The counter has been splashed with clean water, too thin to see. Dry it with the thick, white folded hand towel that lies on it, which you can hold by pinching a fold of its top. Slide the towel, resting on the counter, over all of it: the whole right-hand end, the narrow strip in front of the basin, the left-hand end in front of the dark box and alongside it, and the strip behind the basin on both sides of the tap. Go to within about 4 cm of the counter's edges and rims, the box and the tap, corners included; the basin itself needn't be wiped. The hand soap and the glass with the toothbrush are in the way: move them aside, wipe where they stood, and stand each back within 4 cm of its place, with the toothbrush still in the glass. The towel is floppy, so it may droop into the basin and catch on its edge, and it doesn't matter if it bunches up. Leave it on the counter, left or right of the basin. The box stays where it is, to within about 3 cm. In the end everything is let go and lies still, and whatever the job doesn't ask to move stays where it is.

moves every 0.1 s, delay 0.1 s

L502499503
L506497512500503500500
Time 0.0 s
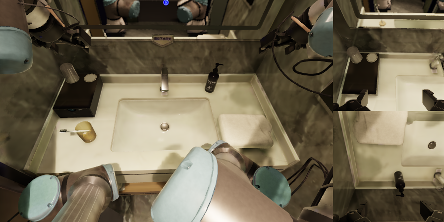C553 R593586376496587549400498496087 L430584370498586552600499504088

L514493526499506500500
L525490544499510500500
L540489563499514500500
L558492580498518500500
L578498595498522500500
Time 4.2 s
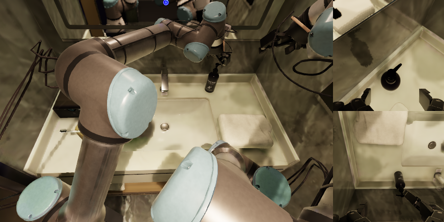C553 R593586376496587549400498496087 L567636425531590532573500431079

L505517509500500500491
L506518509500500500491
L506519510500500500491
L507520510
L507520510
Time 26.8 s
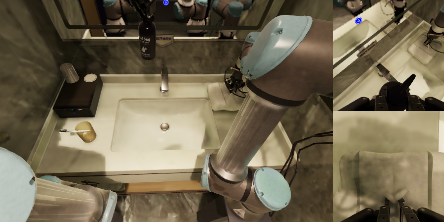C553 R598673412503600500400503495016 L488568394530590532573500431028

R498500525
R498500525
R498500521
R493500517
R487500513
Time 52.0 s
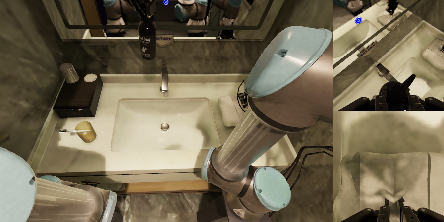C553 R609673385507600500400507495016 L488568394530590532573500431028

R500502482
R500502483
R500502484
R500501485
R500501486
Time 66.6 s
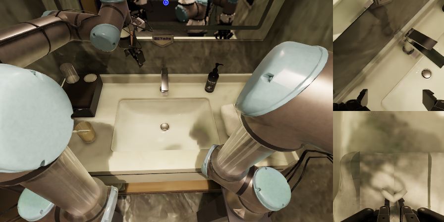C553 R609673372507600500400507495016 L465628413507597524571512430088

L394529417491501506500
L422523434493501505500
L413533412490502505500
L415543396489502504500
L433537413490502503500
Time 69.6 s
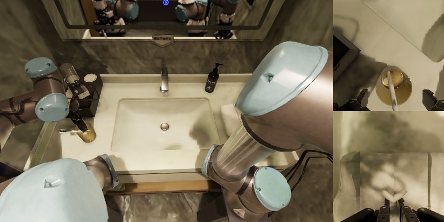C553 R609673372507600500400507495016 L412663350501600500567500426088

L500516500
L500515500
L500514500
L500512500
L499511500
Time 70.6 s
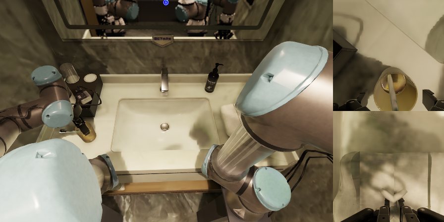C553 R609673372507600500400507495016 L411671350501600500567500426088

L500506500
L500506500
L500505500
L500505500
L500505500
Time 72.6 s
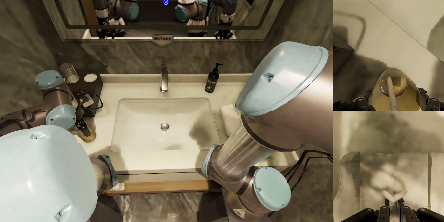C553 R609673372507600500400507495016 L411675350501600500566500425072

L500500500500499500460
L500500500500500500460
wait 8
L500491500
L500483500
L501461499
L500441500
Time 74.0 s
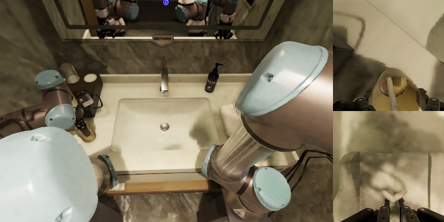C553 R609673372507600500400507495016 L412674350501600500566499425072

L506425497
L512416494
L520411490
L518431491
L522431489
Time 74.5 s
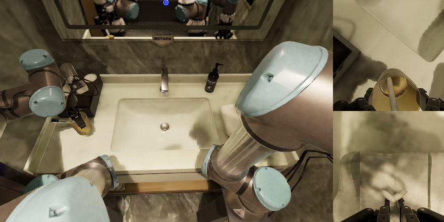C553 R609673372507600500400507495016 L414653349501600500566499425072

L524430488
L527423487
L530417485
L524434488
L524432487
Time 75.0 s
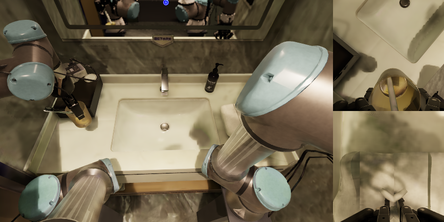C553 R609673372507600500400507495016 L421632346501600500566499425072

L525430487
L528423486
L530417485
L524435488
L524434487
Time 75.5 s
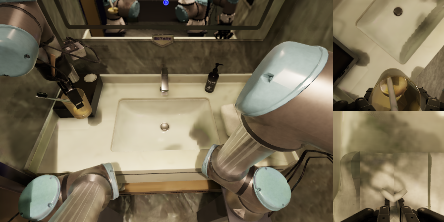C553 R609673372507600500400507495016 L429610342501600500566500425072

L525432487
L527424485
L530418484
L523435487
L524433487
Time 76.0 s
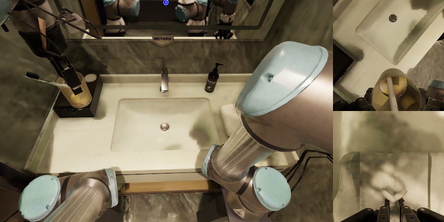C553 R609673372507600500400507495016 L436589338501600500566500425072

L525431487
L527424486
L530418485
L531415484
L524434487
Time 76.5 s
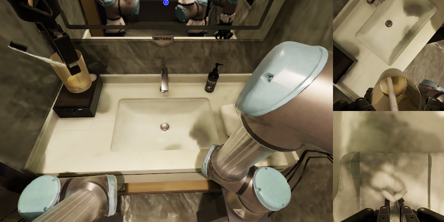C553 R609673372507600500400507495016 L444568334501600500566500425072

L524434486
L525432486
L520446489
L514461491
L508477494
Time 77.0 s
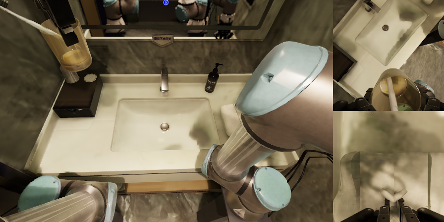C553 R609673372507600500400507495016 L451548331501600500566500425072

L504488496
L502494498
L501497498
L500498499
hold
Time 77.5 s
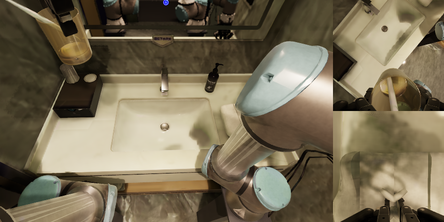C553 R609673372507600500400507495016 L453543330501600500566500425072

hold
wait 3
R500500494
R500500488
R501500482
R501500478
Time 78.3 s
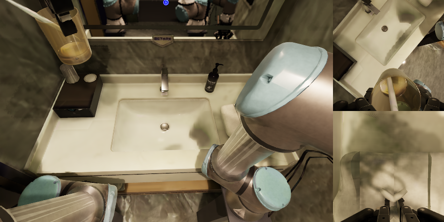C553 R610673371507600500400507495016 L453543330501600500566500425072

R501500476
R500500475
R500500474
R500500477
R500500477
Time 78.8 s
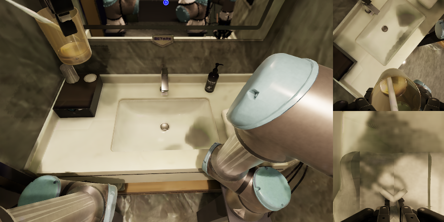C553 R610673364507600500400507495016 L453543330501600500566500425072

R500500477
R500500477
R500500476
R501500475
R501500475
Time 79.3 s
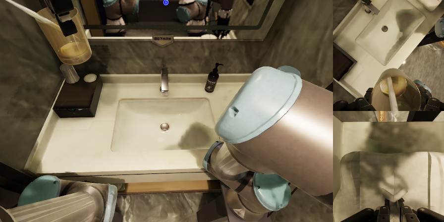C553 R610673357507600500400507495016 L453543330501600500566500425072

R501500475
R500500478
R500501478
R500501478
R500501477
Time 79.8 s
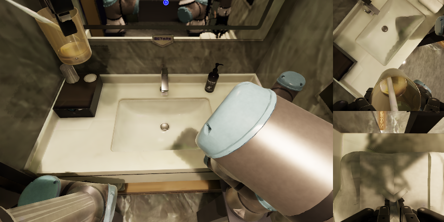C553 R610673350507600500400507495016 L453543330501600500566500425072

R500500476
R500500475
R500500475
R500500475
R500501478
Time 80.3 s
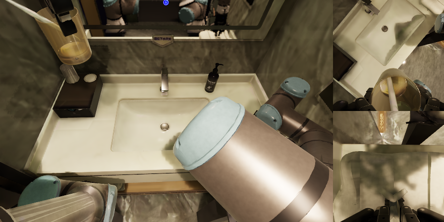C553 R610673343507600500400507495016 L453543330501600500566500425072

R500501478
R500501477
R501501476
R501501476
R501501475
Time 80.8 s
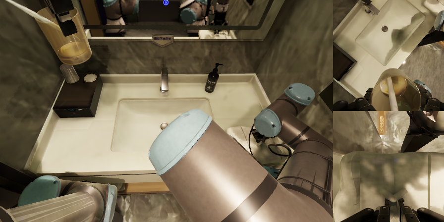C553 R610673336507600500400507495016 L453543330501600500566500425072

R500501475
R500501475
R500501478
R494501487
R489501495
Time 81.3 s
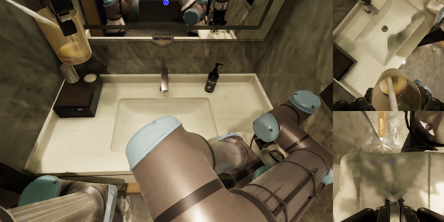C553 R610673329507600500400507495016 L453543330501600500566500425072

R483501502500500502490
R480500506
R477500508
R477500509500500503490
R477499510
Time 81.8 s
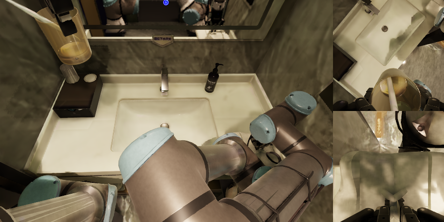C553 R606673329506600500400506495016 L453543330501600500566500425072

R477499510500500503490
R477499509
R476499508
R476499507500500502490
R476499506
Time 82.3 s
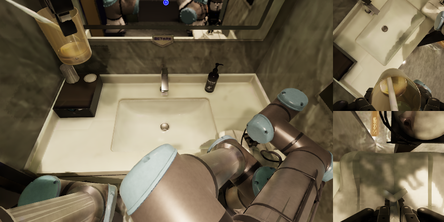C553 R599673331503600500400503495016 L453543330501600500566500425072

R476499506
R476499506500500502490
R475499506
R476499506
R476500504
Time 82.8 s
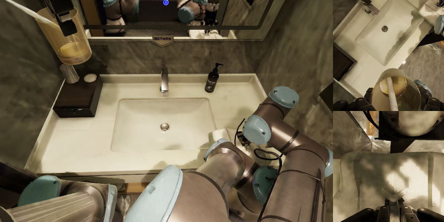C553 R591673333501600500400501495016 L453543330501600500566500425072

R476500503
R475500502
R475499501
R475499500
R475499500
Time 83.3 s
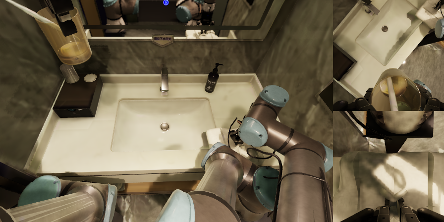C553 R584673334501600500400501495016 L453543330501600500566500425072

R475499500
R475499500
R475499500
R476499500
R476499499
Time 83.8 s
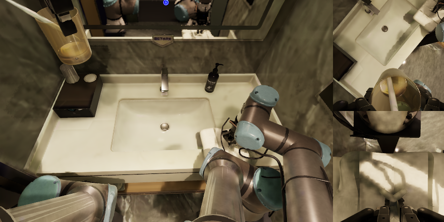C553 R577673334501600500400501495016 L453543330501600500566500425072

R476499499
R475499499
R475499499
R475499500
R476499500
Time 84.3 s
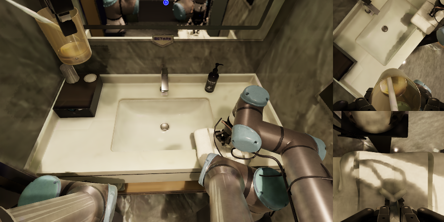C553 R569673334501600500400501495016 L453543330501600500566500425072

R476499500
R476499499
R476500499
R475500499
R475500499
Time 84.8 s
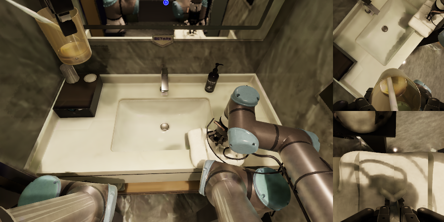C553 R562673333501600500400501495016 L453543330501600500566500425072

R475499498
R475499498
R476499498
R476499498
R476499498
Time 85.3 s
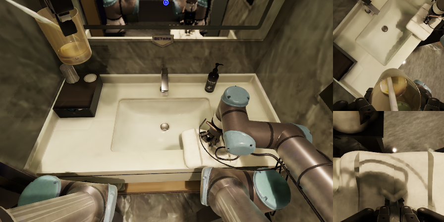C553 R554673333501600500400501495016 L453543330501600500566500425072

R475499498
R475499498
R475499498
R475499498
R475499497
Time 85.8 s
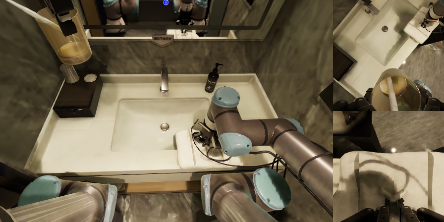C553 R547673332501600500400501495016 L453543330501600500566500425072

R476499497
R476499497
R476499497
R475499497
R475500497
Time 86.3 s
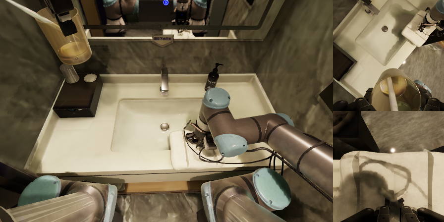C553 R540673331501600500400501495016 L453543330501600500566500425072

R475500497
R475500497
R475499497
R475499497
R475499497
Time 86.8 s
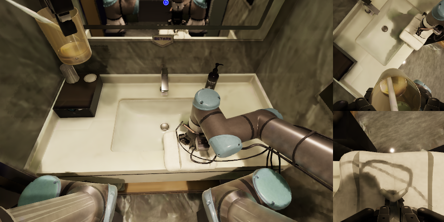C553 R532673330501600500400501495015 L453543330501600500566500425072

R475499498
R475499498
R475499498
R475499498
R475499498
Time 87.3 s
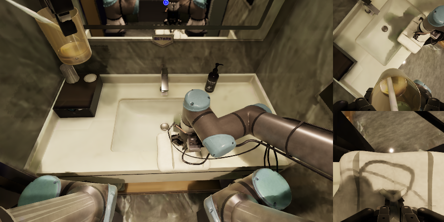C553 R525673329501600500400501495015 L453543330501600500566500425072

R474499498
R474499498
R474500499
R474500499
R475500499
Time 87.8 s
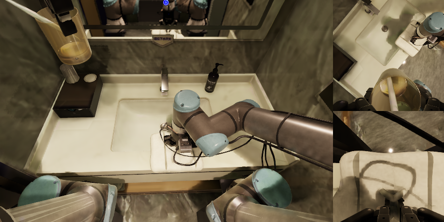C553 R517673328501600500400501495015 L453543330501600500566500425072

R475499499
R475499500
R474499500
R474499500
R474499500
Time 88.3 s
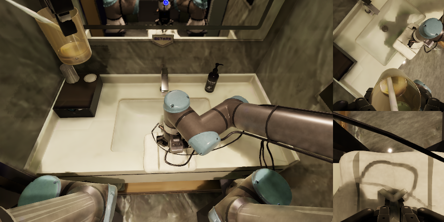C553 R510673328501600500400501495015 L453543330501600500566500425072

R474499499
R474499499
R474500499
R474500500
R474500500
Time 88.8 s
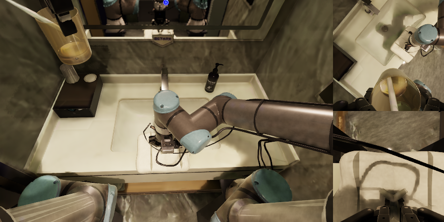C553 R503673328501600500400501495015 L453543330501600500566500425072

R474499500
R474499500
R474499499
R474499499501500501490
R474498499503500501490
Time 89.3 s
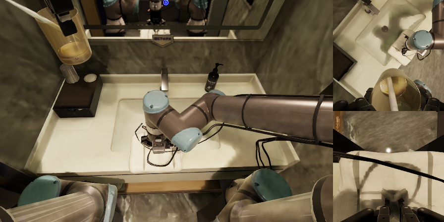C553 R495673328501600500400501495015 L453543330501600500566500425072

R474497499504500501490
R475497499505500501490
R475496499505500501490
R475496499505500501490
R474496499505500501490
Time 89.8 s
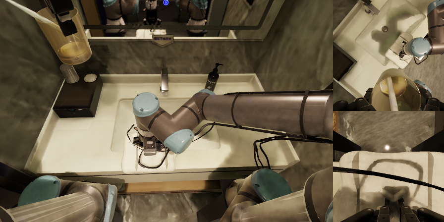C553 R488672327500600503400500495015 L453543330501600500566500425072

R474496498505500500490
R480497499504500500490
R480498499503500500490
R480499500
R478499500
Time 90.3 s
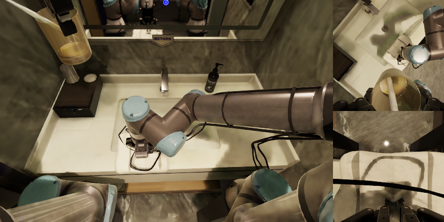C553 R481672327500600508400501495015 L453543330501600500566500425072

R476499500
R475499500
R475499499
R475499499
R475499499
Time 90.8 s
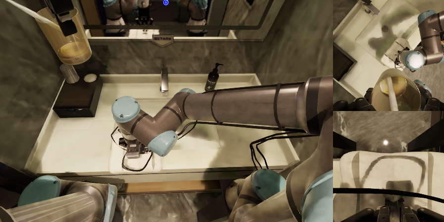C553 R474672327500600508400500495015 L453543330501600500566500425072

R475500499
R474500499
R474500499
R474500500
R474500500
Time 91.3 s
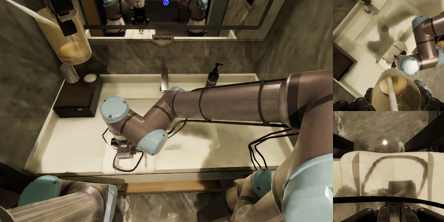C553 R467672327500600508400500495015 L453543330501600500566500425072

R475499500
R475499499
R475499499
R475500499
R475500500
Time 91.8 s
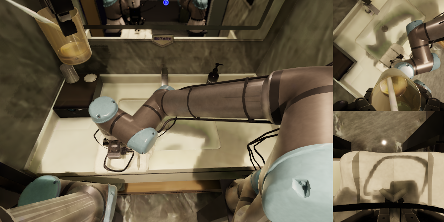C553 R459671327500600508400500495015 L453543330501600500566500425072

R474500500
R474500500
R474499500
R474499499
R475499499
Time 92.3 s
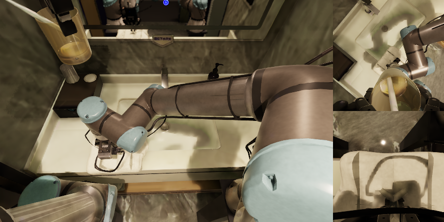C553 R452671327500600508400500495015 L453543330501600500566500425072

R475500499
R475500500
R475500500
R475500500
R474500500
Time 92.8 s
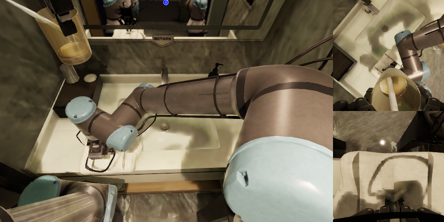C553 R444671327500600508400500495015 L453543330501600500566500425072

R474500500
R474500500
R474500500
R475499499
R475500500499500500490
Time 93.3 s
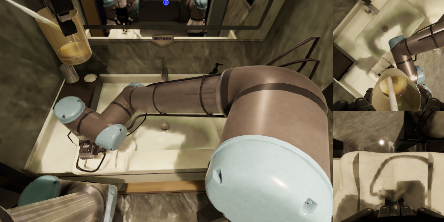C553 R437672327500600508400500495015 L453543330501600500566500425072

R475501500498500500490
R475502500497500500490
R475502500496500500490
R475503500495500500490
R474503500495500500490
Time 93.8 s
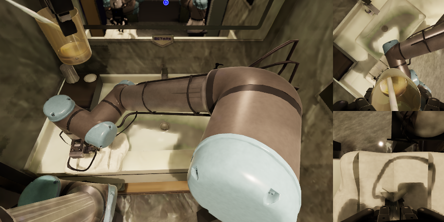C553 R430672327500600506400500495015 L453543330501600500566500425072

R474503500495500500490
R474503500495500500490
R480502500496500500490
R480502500497500500490
R480501500
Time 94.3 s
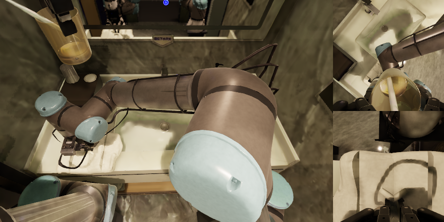C553 R422673327500600501400500495015 L453543330501600500566500425072

R478501499
R476500499
R475500499
R475500499
R475500499
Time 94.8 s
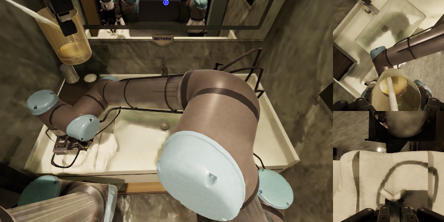C553 R416673327500600500400500495015 L453543330501600500566500425072

R475500499
R481500499
R482500499
R483500499
R483501499
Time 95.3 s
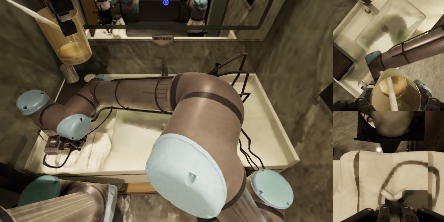C553 R410673327500600500400500495015 L453543330501600500566500425072

R483501499
R484501499
R485501499
R487500499
R488500499
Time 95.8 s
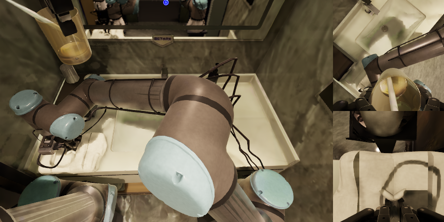C553 R405673327500600500400500495015 L453543330501600500566500425072

R489500499
R490500499
R491500499
R491501499
R492501499
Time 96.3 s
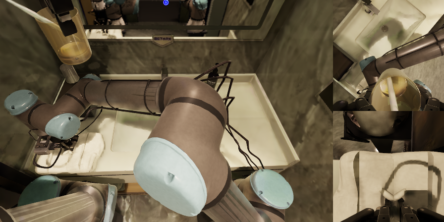C553 R402673327500600500400500495015 L453543330501600500566500425072

R493501499
R494501500
R494500500
R495500500
R495500499
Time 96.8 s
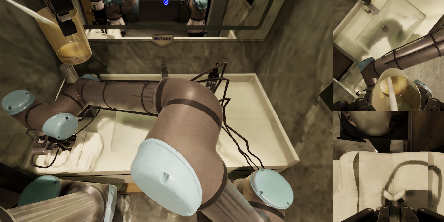C553 R400673327500600500400500495015 L453543330501600500566500425072

R495500499
R495500499
R495500499
R495501499
R495501499
